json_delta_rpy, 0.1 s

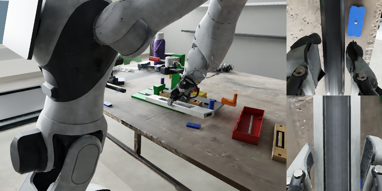R 297 -198 97, 6 54 -84, 99 -16 -3, 60. L 230 194 99, 5 -42 -91, -99 -11 0, 28. Camera -370 -711 445, 64 68 -36, 73 -68 0

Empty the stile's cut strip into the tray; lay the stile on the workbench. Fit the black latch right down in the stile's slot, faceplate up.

{"right": {"position": {"x": 0.6, "y": 24.2, "z": -7.6}, "rotation": {"roll": 1.6, "pitch": -0.7, "yaw": 3.2}, "grip": 0.16}, "left": {"grip": 0.00}}
